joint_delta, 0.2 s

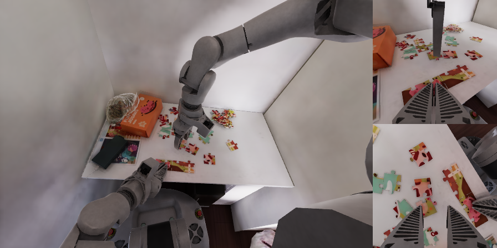R joints 61 -32 -135 -111 -45 45 30, 388 -121 56, 1 1 -100, -69 72 0, 57. L joints 102 -1 22 -141 39 35 -35, 302 -35 18, 59 -50 -64, -65 -76 0, 5. Base. Head -14 52. Camera 53 9 625, 59 -23 -77, -19 -97 15

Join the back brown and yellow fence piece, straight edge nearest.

R466524507607614466552499 L500500500500500500500501 B500500500
